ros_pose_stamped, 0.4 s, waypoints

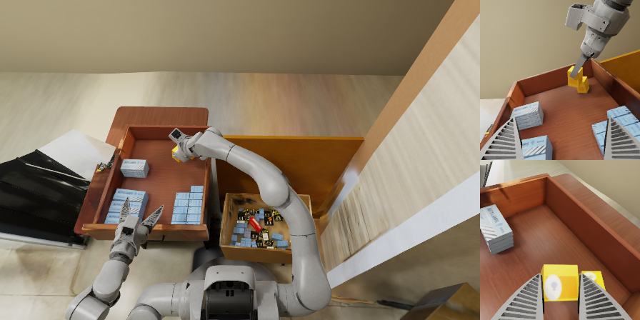R 632 255 161, 49 42 -76, 78 -61 17, 49. L 328 333 226, 93 0 -38, -11 -96 -26, 119. Camera -89 -10 1136, 57 -2 -82, 0 -100 2
right_pose: {position: {x: 0.6316, y: 0.2551, z: 0.1606}, orientation: {x: -0.831, y: -0.436, z: -0.336, w: 0.076}}
right_gripper: {position: 0.0491}
left_pose: {position: {x: 0.3278, y: 0.3330, z: 0.2264}, orientation: {x: -0.821, y: 0.120, z: -0.552, w: 0.080}}
left_gripper: {position: 0.1189}

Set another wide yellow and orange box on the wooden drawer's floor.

right_pose: {position: {x: 0.6405, y: 0.2818, z: 0.0951}, orientation: {x: -0.820, y: -0.460, z: -0.333, w: 0.076}}
right_gripper: {position: 0.0461}
